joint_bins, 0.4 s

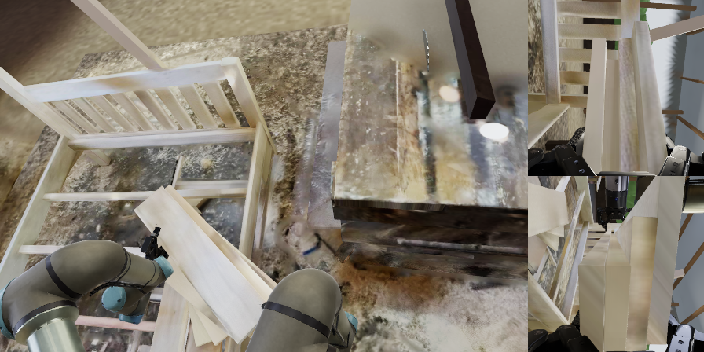R joints 149 -8 102 -97 120 -95, 320 233 -238, 87 49 4, -7 4 100, 74. L joints 120 -6 79 -80 141 -95, 653 600 -232, 93 -36 8, -7 4 100, 74. Camera 13 11 861, 58 13 -80, -10 -97 -23

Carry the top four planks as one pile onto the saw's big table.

130 120 136 129 136 127 101 123 120 135 129 128 128 99
